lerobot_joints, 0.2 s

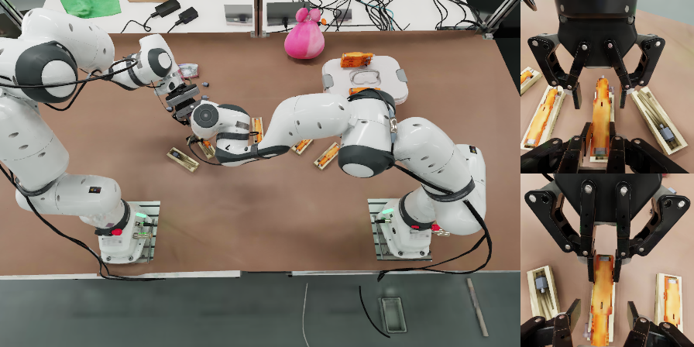R joints 72 51 -4 -75 -21 143 52, 325 236 88, 34 22 -92, 55 -84 0, 60. L joints -3 18 -18 -127 -28 118 144, 365 268 99, -52 -33 -79, -54 84 0, 24. Camera -233 21 1052, 38 -1 -93, -2 -100 0
{"right_j1.pos": 71.9, "right_j2.pos": 50.8, "right_j3.pos": -3.9, "right_j4.pos": -74.5, "right_j5.pos": -21.3, "right_j6.pos": 143.4, "right_j7.pos": 52.4, "right_grip.pos": 71, "left_j1.pos": -3.2, "left_j2.pos": 17.6, "left_j3.pos": -18.2, "left_j4.pos": -127.5, "left_j5.pos": -27.7, "left_j6.pos": 118.3, "left_j7.pos": 144.4, "left_grip.pos": 28}

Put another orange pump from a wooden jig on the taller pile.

{"right_j1.pos": 72.1, "right_j2.pos": 51.4, "right_j3.pos": -3.9, "right_j4.pos": -73.4, "right_j5.pos": -21.2, "right_j6.pos": 142.8, "right_j7.pos": 53.6, "right_grip.pos": 21, "left_j1.pos": -3.2, "left_j2.pos": 17.8, "left_j3.pos": -18.3, "left_j4.pos": -127.3, "left_j5.pos": -27.8, "left_j6.pos": 118.5, "left_j7.pos": 144.4, "left_grip.pos": 0}
